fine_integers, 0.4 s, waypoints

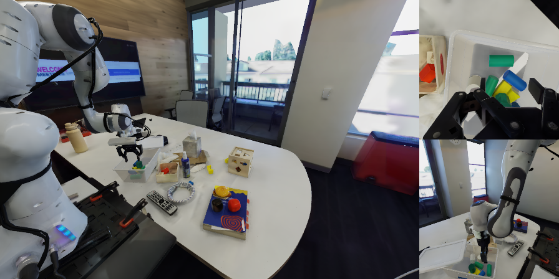R 413 263 137, -6 -5 -100, -60 80 0, 68. Camera -7 -537 643, 78 45 -43, 50 -87 -1
41311,26348,13710,9779,-29086,436,6844

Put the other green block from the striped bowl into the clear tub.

40029,25709,17356,9583,-28859,430,6905
